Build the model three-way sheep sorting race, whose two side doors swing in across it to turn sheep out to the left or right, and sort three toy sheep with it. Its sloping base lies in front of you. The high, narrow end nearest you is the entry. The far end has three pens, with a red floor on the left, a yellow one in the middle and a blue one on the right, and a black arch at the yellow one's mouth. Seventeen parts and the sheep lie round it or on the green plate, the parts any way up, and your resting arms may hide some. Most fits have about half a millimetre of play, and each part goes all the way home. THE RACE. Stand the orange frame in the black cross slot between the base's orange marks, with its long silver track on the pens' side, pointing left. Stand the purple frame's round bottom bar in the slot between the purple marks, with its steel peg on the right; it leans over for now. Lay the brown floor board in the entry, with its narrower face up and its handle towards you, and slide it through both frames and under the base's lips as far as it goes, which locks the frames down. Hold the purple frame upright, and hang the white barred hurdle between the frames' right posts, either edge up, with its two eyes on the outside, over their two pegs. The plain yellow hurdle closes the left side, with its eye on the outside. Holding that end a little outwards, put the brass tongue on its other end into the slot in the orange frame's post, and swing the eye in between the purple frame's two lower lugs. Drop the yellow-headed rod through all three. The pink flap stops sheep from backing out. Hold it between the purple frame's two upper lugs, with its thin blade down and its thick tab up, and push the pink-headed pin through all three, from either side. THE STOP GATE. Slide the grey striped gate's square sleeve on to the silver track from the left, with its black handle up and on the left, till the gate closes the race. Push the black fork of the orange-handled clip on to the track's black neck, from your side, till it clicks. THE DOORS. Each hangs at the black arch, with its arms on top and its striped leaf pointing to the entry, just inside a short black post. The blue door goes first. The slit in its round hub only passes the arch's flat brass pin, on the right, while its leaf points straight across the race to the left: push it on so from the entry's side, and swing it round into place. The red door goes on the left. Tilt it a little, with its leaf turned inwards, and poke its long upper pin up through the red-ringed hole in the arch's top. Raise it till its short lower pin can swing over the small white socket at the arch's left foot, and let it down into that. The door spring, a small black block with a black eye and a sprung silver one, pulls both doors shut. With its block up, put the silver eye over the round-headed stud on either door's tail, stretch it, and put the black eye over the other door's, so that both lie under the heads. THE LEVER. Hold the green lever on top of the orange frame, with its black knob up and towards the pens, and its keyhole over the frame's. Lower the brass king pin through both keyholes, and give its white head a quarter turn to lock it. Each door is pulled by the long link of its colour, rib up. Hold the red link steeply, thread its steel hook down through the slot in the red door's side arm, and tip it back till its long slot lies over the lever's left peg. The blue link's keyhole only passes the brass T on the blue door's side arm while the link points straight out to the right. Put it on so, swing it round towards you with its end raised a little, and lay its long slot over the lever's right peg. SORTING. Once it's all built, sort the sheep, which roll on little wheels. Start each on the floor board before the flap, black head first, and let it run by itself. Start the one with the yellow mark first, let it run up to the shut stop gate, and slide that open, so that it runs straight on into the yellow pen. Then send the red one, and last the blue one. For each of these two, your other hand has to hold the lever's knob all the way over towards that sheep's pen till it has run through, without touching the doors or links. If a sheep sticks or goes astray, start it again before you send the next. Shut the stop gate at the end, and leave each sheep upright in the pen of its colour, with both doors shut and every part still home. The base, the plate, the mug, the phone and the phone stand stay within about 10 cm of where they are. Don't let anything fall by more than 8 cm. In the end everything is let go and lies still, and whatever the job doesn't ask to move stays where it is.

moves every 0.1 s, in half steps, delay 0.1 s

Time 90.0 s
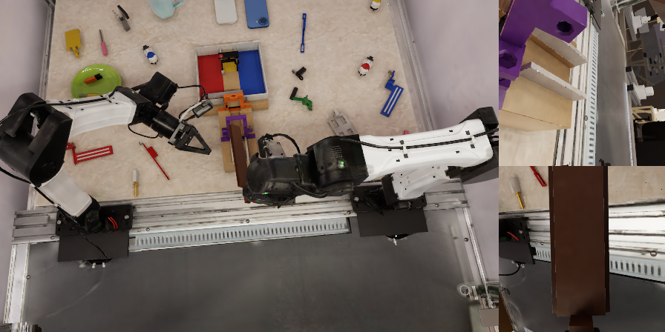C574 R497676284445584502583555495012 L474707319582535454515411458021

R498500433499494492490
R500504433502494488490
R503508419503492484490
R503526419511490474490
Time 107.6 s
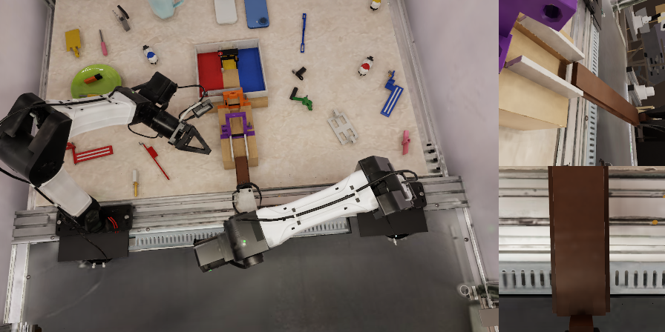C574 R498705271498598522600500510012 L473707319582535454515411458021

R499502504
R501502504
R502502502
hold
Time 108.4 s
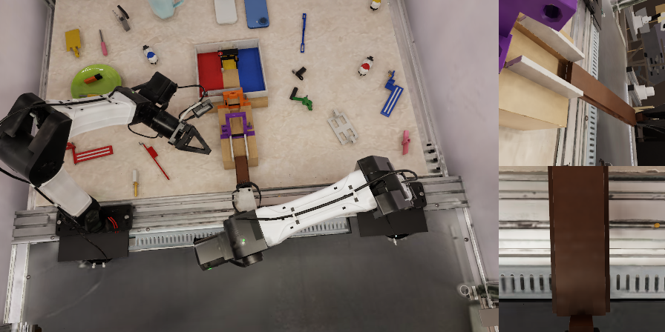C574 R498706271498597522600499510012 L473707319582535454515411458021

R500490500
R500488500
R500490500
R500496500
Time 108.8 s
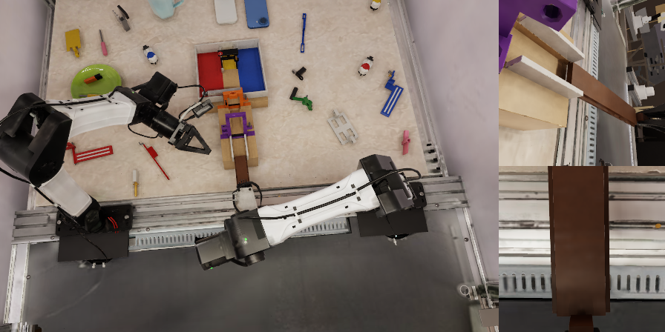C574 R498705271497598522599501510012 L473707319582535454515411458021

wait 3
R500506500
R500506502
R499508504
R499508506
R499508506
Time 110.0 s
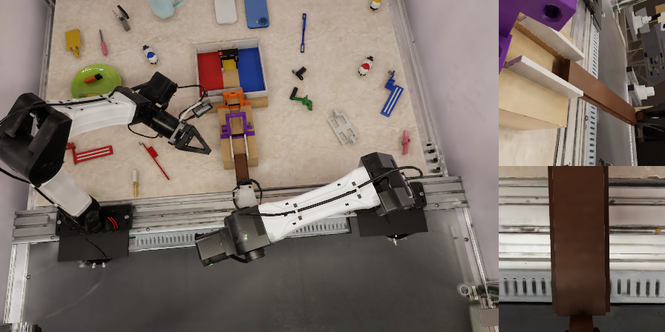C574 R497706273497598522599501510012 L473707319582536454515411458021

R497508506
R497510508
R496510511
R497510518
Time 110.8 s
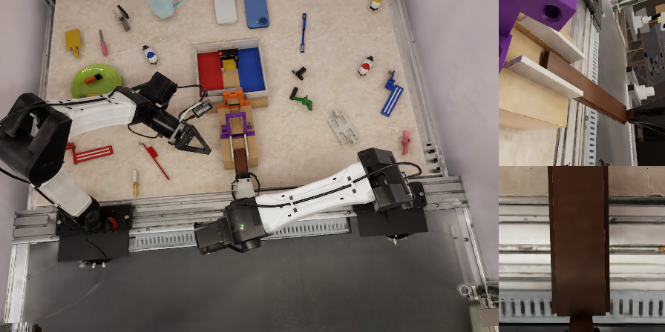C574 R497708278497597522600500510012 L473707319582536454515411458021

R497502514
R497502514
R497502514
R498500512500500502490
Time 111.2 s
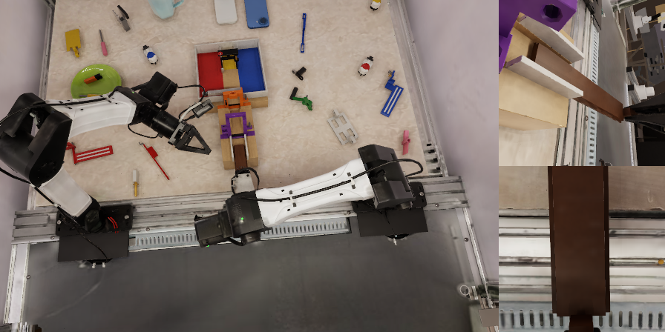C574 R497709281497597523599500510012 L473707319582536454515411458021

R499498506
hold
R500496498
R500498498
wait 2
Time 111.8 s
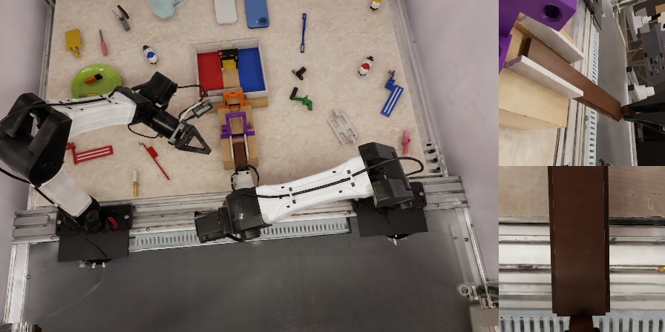C574 R497709282497597523599501510012 L473707319582536454515411458021

R498498498
R498498498
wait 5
R498498502498500500509
R499500508
R496500509
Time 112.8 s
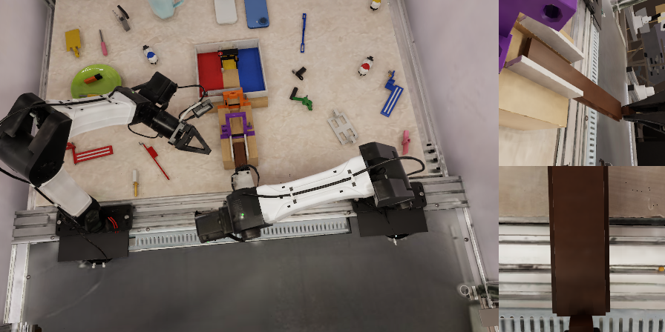C574 R497709282497597523599501510012 L473707319582536454515411458021

R498500512
R496500509
R499500508
R498502510
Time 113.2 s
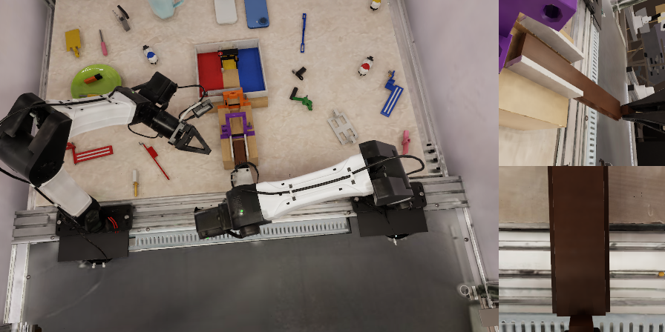C574 R496709284497597523599501510012 L473707319582536454515411458021

R498502512
R497504516
R497506518
R496508522
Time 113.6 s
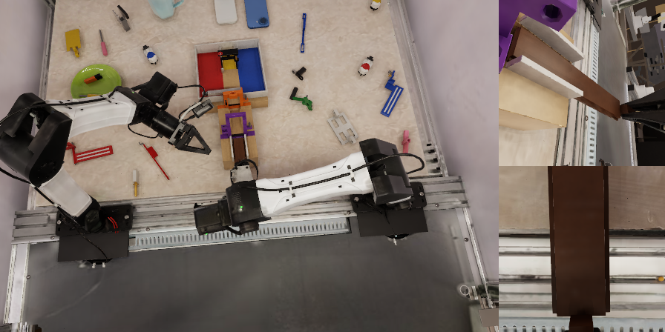C574 R496709286497597523599501510012 L473707319582536454515411458021

R495508528
R496508532
R495508536
R493508535
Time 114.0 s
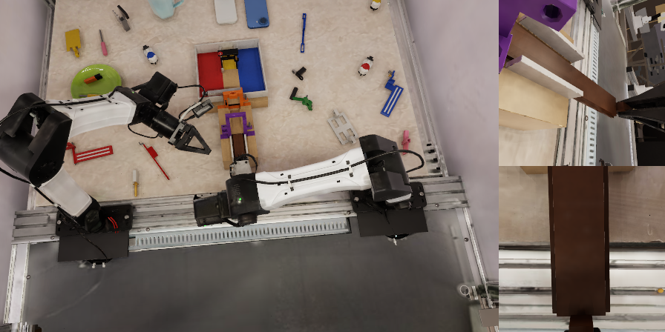C574 R496710289497597522599501510012 L473707319582536454515411458021

R493508535502498500500
R493510535
R493510537
R492510545
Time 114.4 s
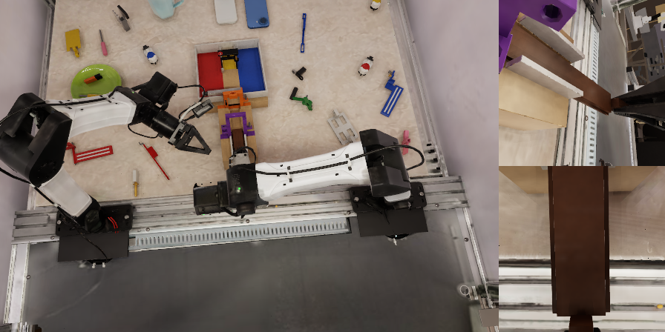C574 R495710293497598522599500510012 L473707319582536454515411458021

R493510552
R491512557
R493512560
R493510550
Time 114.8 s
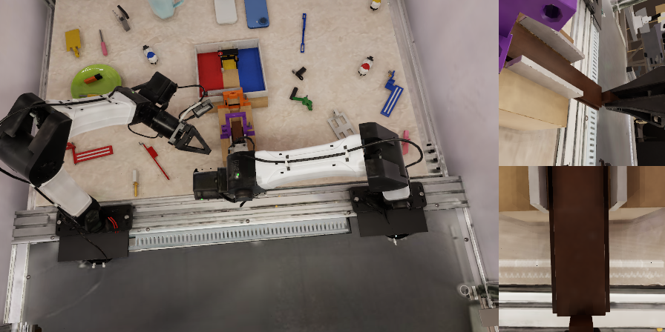C574 R494711301497598522599500510012 L473707319582536454515411458021

R493510537
R494510531
R495510536
R497510540
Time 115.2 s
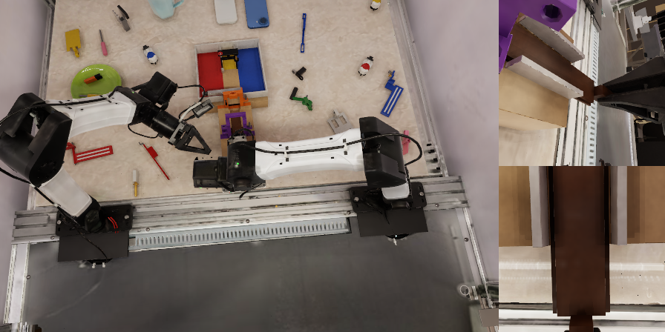C574 R494712304497598521599500511012 L473707319582536454515411458021

R496510542
R496510546506502499500
R494510546508502499500
R494510544508502499500
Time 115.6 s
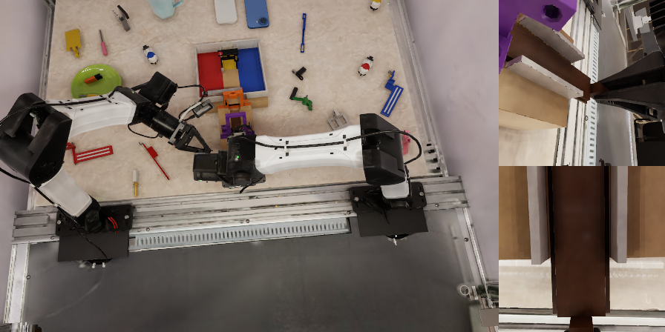C574 R494712306497598519599501511012 L473707319582536454515411458021

R495512548508502499500
R494512554510502500500
R493512558510502500500
R493512560512504500500
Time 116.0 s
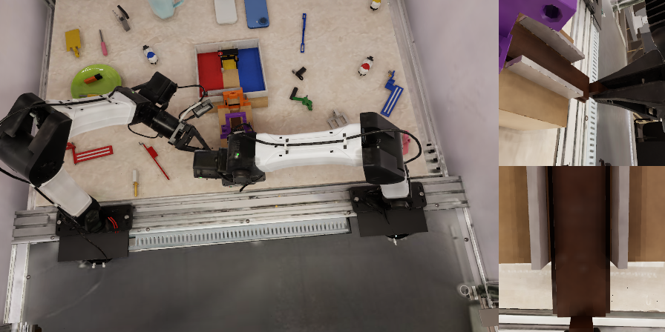C574 R494712306497598517599501512012 L473707319582536454515411458021

R492512564513504498500
R493512562514504499500
R493512560514504499500
R493512558516504499500
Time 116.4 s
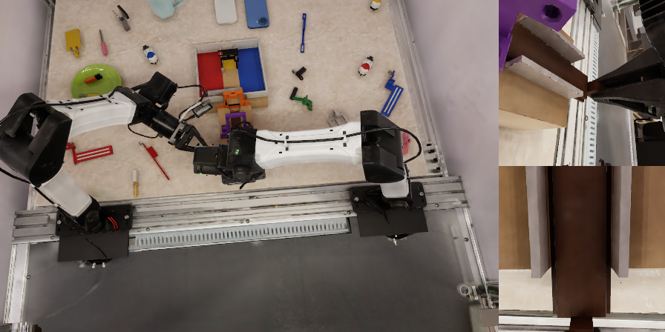C574 R494712307497599515599502512012 L473707319582536454515411458021

R493512558516504499500
R494512556516504499500
R494512556516504499500
R494510554516504499500
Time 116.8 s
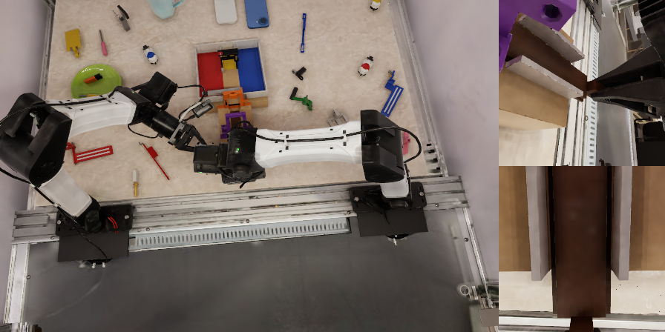C574 R494712308497599515599502512012 L473707319582536454515411458021

R495510552516504499500
R495510550518504499500
R493510550518504499500
R493510550518504499500
R493510550518504499500
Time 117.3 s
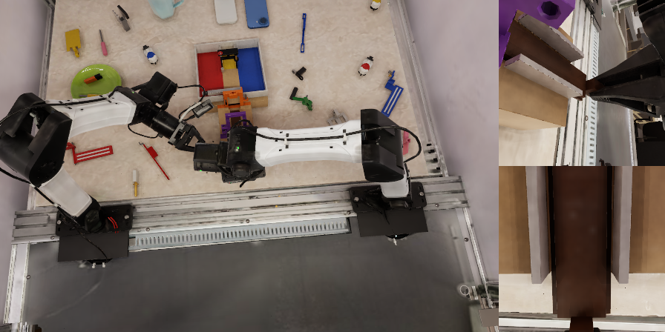C574 R494712308497599515599502512012 L473707319582536454515411458021

R493510548516504499500
R497508530513502498500
R499508506507500497500
R499508494
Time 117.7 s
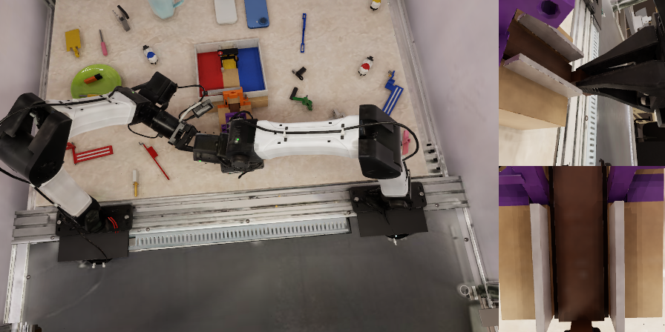C574 R493713315496598521599502510012 L473707319582536454515411458021

R499508496
R501506496
R501506496
R501506496
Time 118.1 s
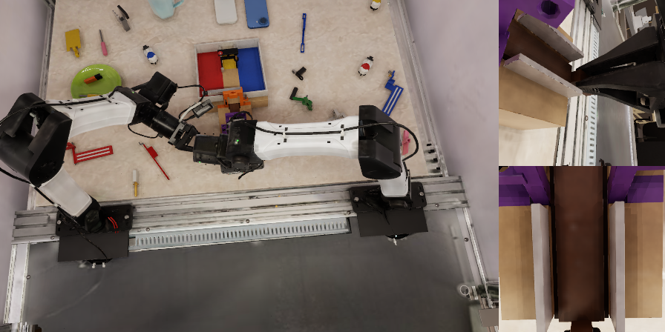C574 R493713315496597522599501511012 L473707319582536454515411458021

R501506496
R501506496
R501506496
R501506496
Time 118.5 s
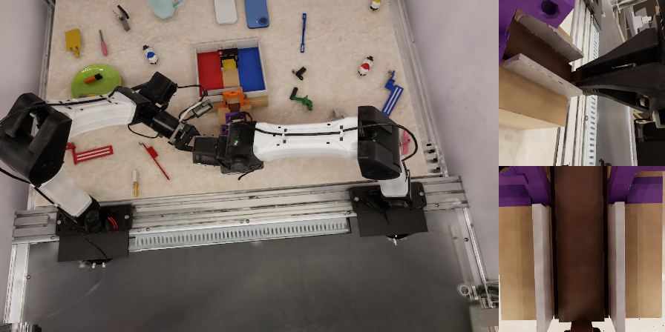C574 R493713315497597523599501511012 L473707319582536454515411458021

R501506496
R500500498500502500490
R502496500
R502496500
R502496500
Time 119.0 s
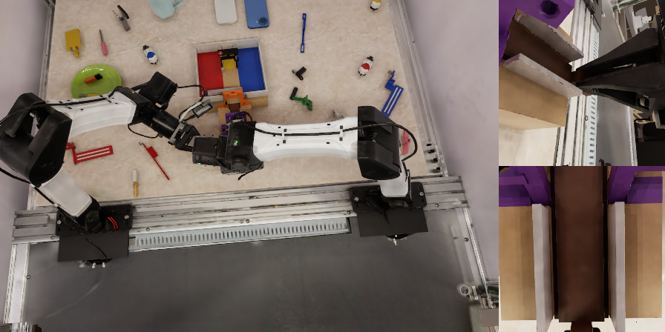C574 R493713315497597523599501511011 L473707319582536454515411458021

R502496500500500500514
R502496498500500500509
R502496500500500500508
R500492490493500503500
R501490486493500503500
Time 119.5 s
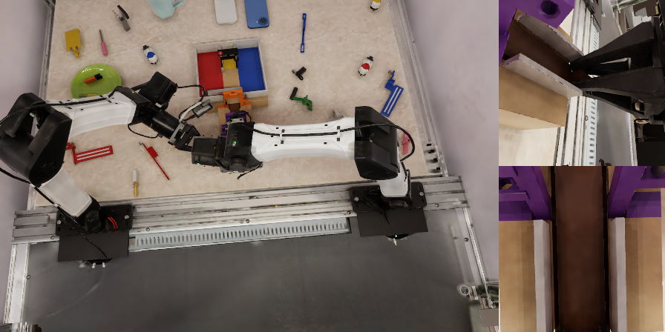C574 R493714317497596527599500511020 L473707319582536454515411458021

R501492486493500503500
R501492486493500503500
R506468479492496501500
R510446469491492496500
R526434493491488496500
R539428519491486496500
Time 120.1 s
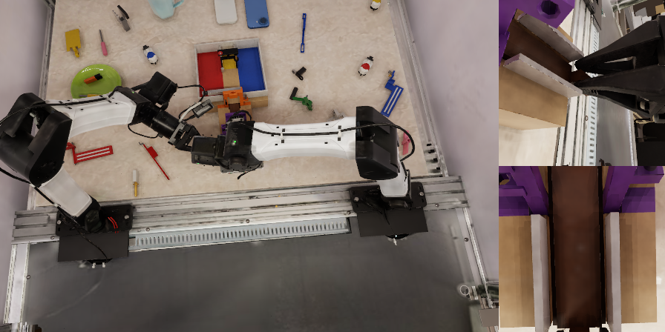C574 R493711316498597525599499511020 L473707319582536454515411458021

R546446525491486494500
R558458541491484492521
R565472546492482490521
R571480548490480490514
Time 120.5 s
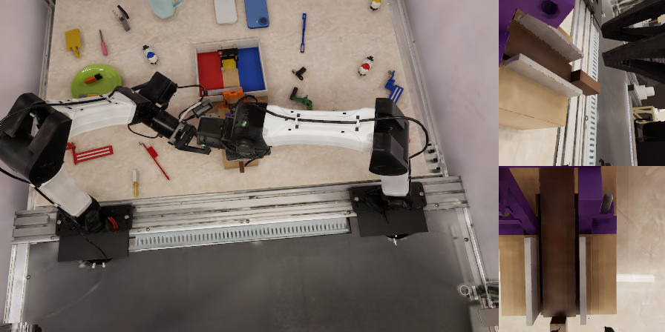C574 R498704322498597523599499513034 L473707319582536454515411458021

R583486548488480490500
R585490544488478490500
R584492540488476490500
R585494536487474492500
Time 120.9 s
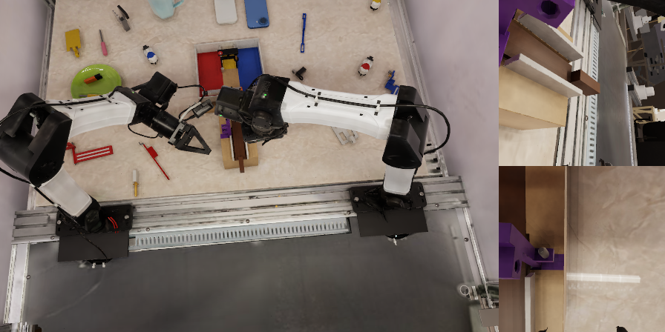C574 R510701333501598519598496517041 L473707319582536454515411458021

R586496532485474491500
R588500528485474493500
R587500524485474495500
R590502519485474495500
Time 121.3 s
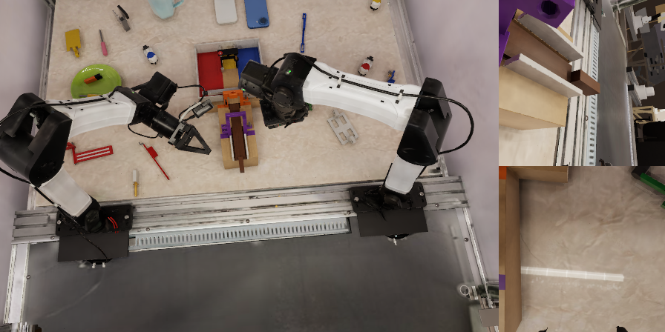C574 R523700341503599515597494523041 L473707319582536454515411458021

R589502514486474497500
R590504508486472499500
R591506505486472499500
R587508502486470501500
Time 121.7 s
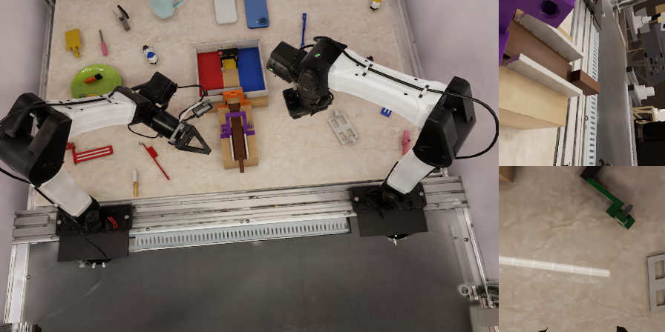C574 R536700345504599511596493528041 L473707319582536454515411458021

R586510498487474504500
R587514492487478504500
R581514489489482504500
R555510488491482504500
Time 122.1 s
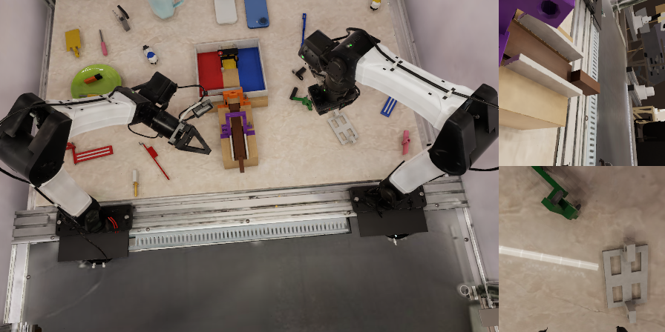C574 R551701347504600506594494533041 L473707319582536454515411458021

R543512486491482506500
R536514482491482506500
R537516478491484506500
R532512481493486507500
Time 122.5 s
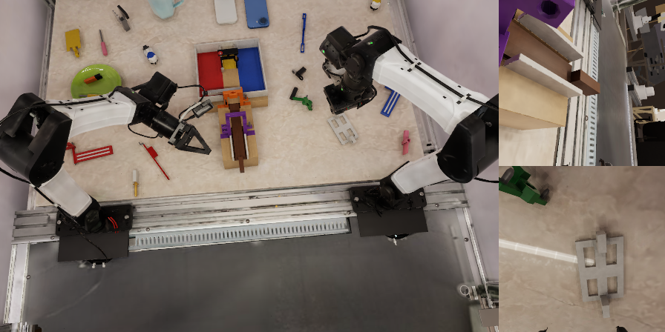C574 R561701347503600503593496536041 L473707319582536454515411458021

R522510482495484507500
R517512485495486507500
R515512484495488505500
R513512486495488505500
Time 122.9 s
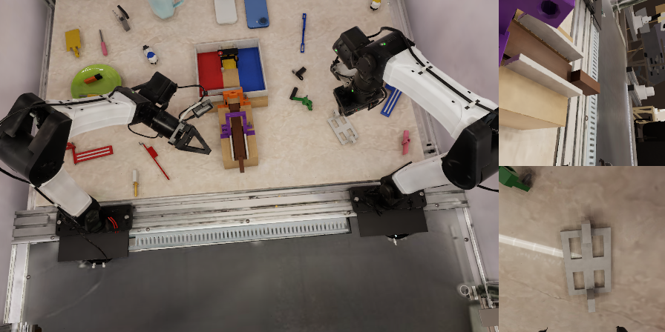C574 R564702346502600502592498538041 L473707319582536454515411458021

R513512486495490505500
R513512486495490505500
R506510487495490505500
R500510488497490506500
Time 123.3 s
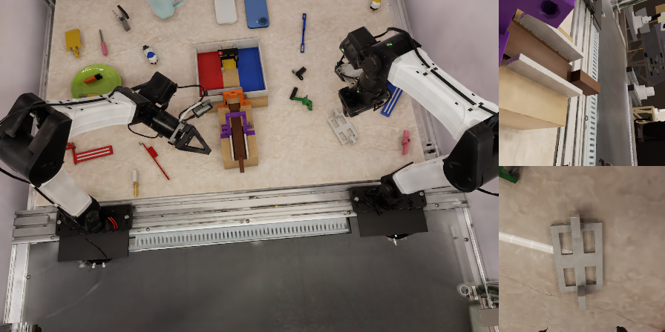C574 R568702345502600502592498539041 L473707319582536454515411458021

R496510489497492506500
R496510489497492506500
R494508489497494506500
R494508491497494506500
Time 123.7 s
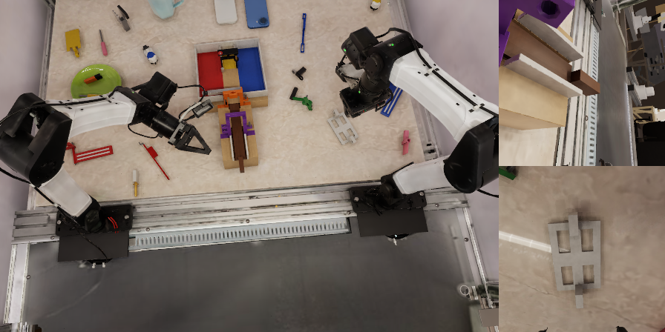C574 R568702345501600501591498541041 L473707319582536454515411458021

R496506491497494504500
R496504497
hold
hold
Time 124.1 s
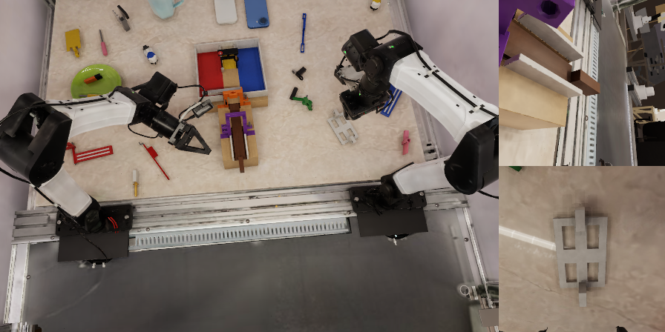C574 R568703344500600500590500543041 L473707319582536454515411458021

hold
hold
hold
hold
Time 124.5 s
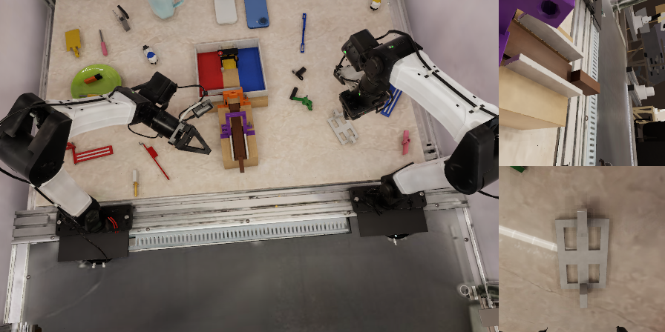C574 R567703344499600500590501543041 L473707319582536454515411458021

hold
R490520521502502500500
R480538543504502501500
R477544549504502501500
R477554549
R479556545
R483558539
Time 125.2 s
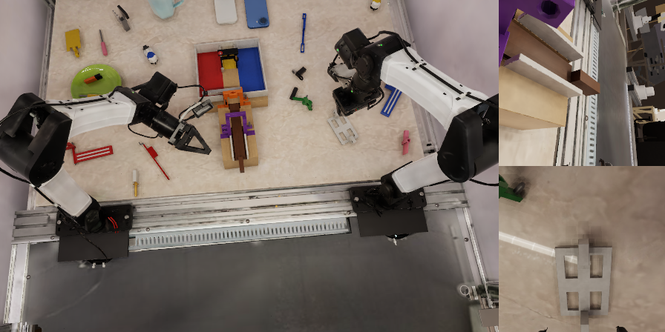C574 R564710350499600501590501543041 L473707319582536454515411458021

R485560538
R488556530
R489550524
R493534517
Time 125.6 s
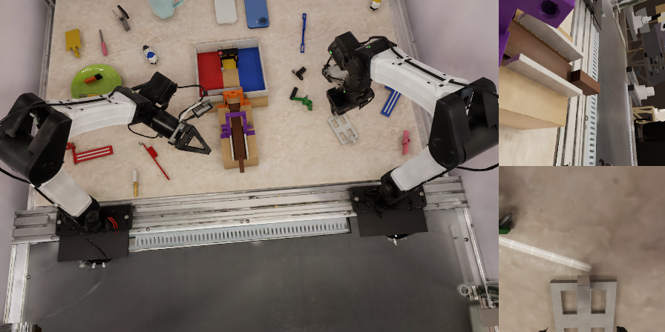C574 R563717353499600501590501543041 L473707319582536454515411458021

R494532511500500500500
R497530508
R499528504
R500528500
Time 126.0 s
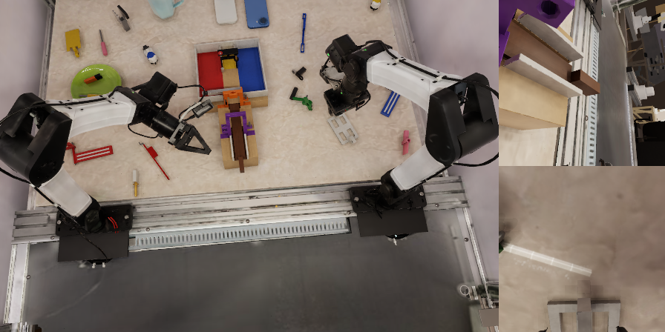C574 R562721355498600502590501543041 L473707319582536454515411458021

R500526502
R500526502
R500528498496500497500
R503526496
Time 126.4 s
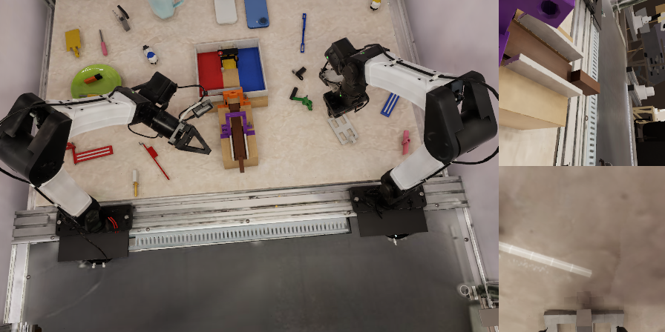C574 R562724355498600502590501543041 L473707319582536454515411458021

R503522496
R500516498
R500512500
R500510500
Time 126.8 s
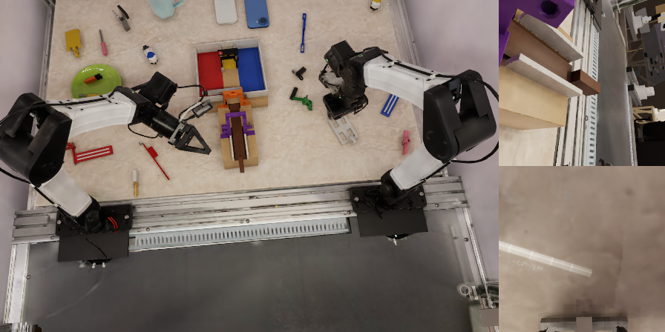C574 R562725354499600502590501543041 L473707319582536454515411458021

R500510500
R500510498
R500510498
R500504500
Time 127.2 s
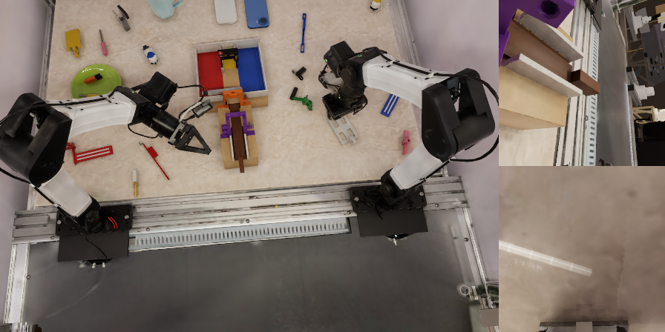C574 R563726354499600500590501543041 L473707319582536454515411458021

hold
hold
R500500500498500500460
R500500500498500500460
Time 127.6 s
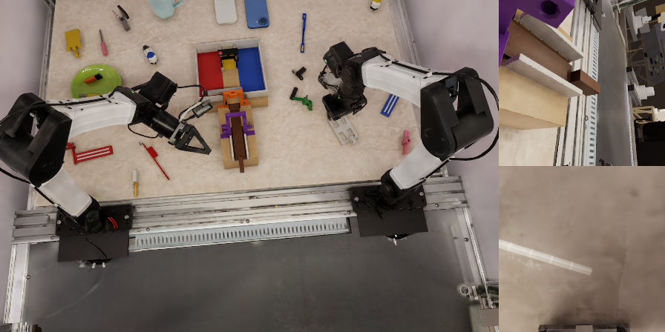C574 R563727354499600500590501543025 L473707319582536454515411458021

R500500502498500500475
R497498504500500500493
R497498504500500500493
R497498504500500500493
R497498504
R497498504
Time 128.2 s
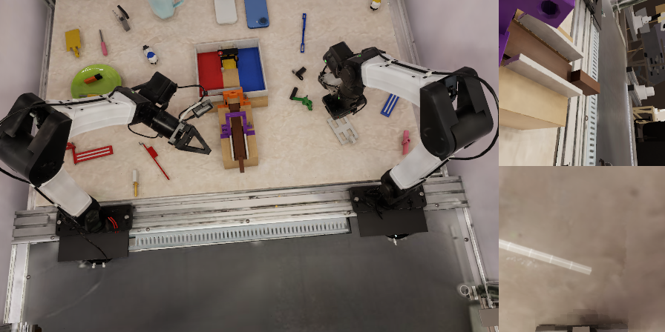C574 R563727354500600500590500543008 L473707319582536454515411458021

R497498504
R497498504
R497498504
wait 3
R499472496498502502493 L511480528491492515514
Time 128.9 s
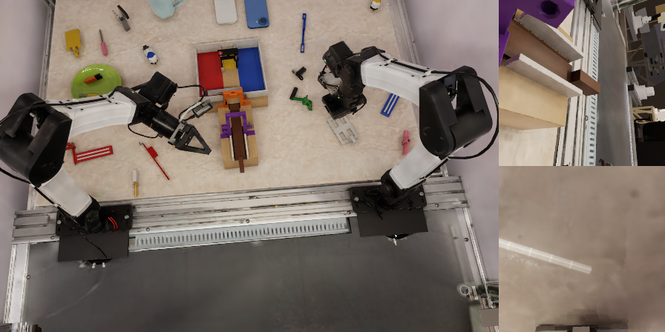C574 R563727354500600499590500543008 L473707319582536454515411458021

R500446490496504501493 L522458555485484528514
R473420505500506510493 L534430581485476538509
R450404517505506517493 L536420592484472544500
R433408522508508524493 L523438573479470545500
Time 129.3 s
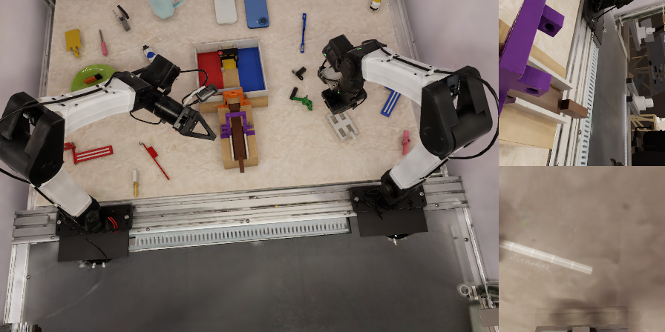C574 R560720358497600501591502542008 L479694330582541460525412459034

R425418521509508526493 L512456557478470545500
R424432513505508527493 L506468546478472541500
R442450504502508521493 L502484531482478533500
R438452507502508523493 L506478536487478528500
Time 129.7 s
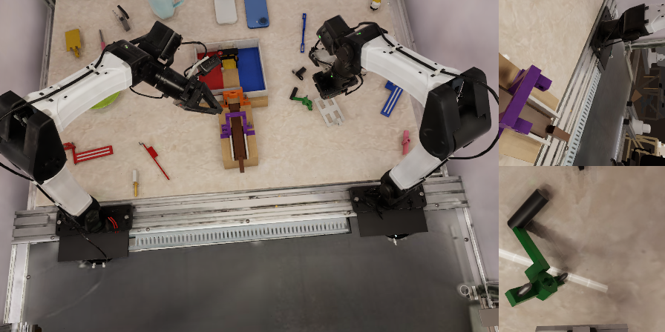C574 R550710363486599507591510541008 L482685339580550467540414467034

R433454508500506524493 L508476536489478524500
R420450514501506527493 L512464547494476523500
R435462508500504522493 L511472539497480518500
R434462506500504522493 L506480536494478519500
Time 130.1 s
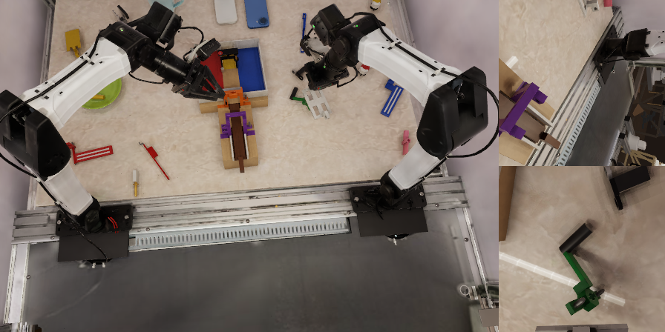C574 R539703366475596510590520540008 L484676346579556475549418472034

R430458507500504524493 L502490535490474523500
R414448515500504531493 L504486543489470524500
R427454511501504527493 L503492537492476521500
R428452507501502527493 L504490535492476519500
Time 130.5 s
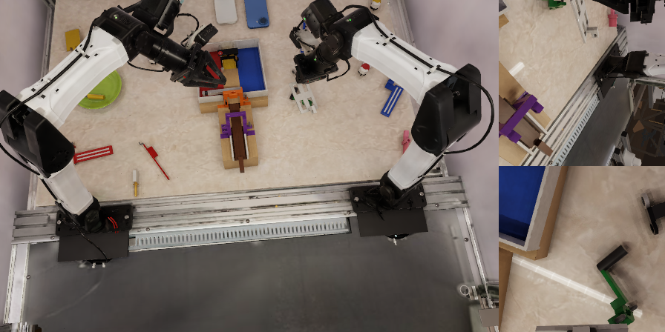C574 R530698368465593510587528540008 L484671351578560482557420480034

R424450504501502529493 L502490535493474517500
R411440508500500533493 L505484540495472517500
R426448505501500529493 L504488533497476514500
R424444502501500529493 L502498523498484512500
